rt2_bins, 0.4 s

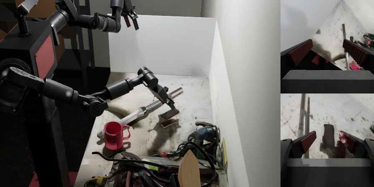R 658 96 70, 37 40 -84, 73 -68 0, 69. L 417 439 379, 29 0 -96, 61 -77 19, 86. Camera 660 -1506 1269, -8 81 -57, 99 10 0

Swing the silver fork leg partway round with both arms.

0 128 127 131 128 127 130 46 128 128 128 128 128 128 0
